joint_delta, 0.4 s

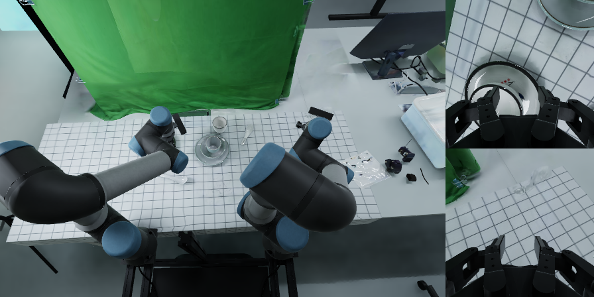R joints -221 -94 140 -169 -82 -12, 456 -470 169, 50 -25 -83, -45 -89 0, 42. L joints -216 -88 130 -138 -79 28, 455 188 102, 19 10 -98, -88 -43 -21, 55. Camera -118 -45 1088, 47 -2 -88, -3 -100 1

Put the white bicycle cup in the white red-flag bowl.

R500500500500500500499 L457627308593443520530
